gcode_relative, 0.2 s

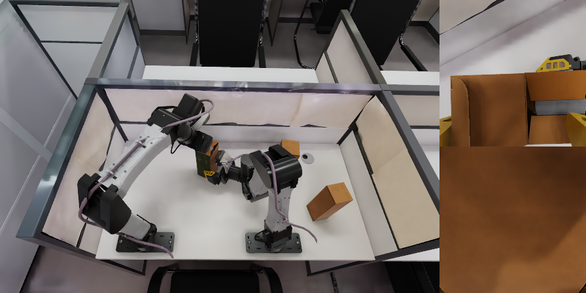R 288 4 67, 41 89 -21, 91 -42 0, 66. L 304 56 230, 41 -20 -89, -45 -90 0, 75. Camera -172 -13 931, 54 -2 -84, 0 -100 3

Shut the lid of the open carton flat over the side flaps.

T1 G91 G1 X0.0 Y0.0 Z0.0 A0.0 B0.0 C0.0 S62.6
T2 G91 G1 X-9.8 Y-23.3 Z15.4 A0.0 B0.0 C-0.1 S75.2
